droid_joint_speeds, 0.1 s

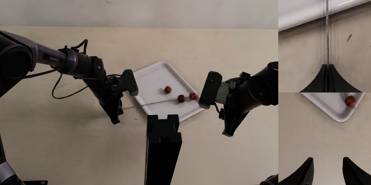R joints 20 64 -32 -11 42 -37, 213 -226 131, 37 3 -93, 87 -36 33, 36. L joints -34 109 -55 -25 29 64, 281 73 21, 8 -29 -95, -96 -27 0, 1. Camera -176 -1 687, 62 1 -78, 2 -100 0

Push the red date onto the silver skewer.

[0.00, 0.00, 0.00, 0.00, 0.00, 0.00, 0.63, 0.00, 0.02, 0.01, -0.03, -0.03, 0.03, 1.00]
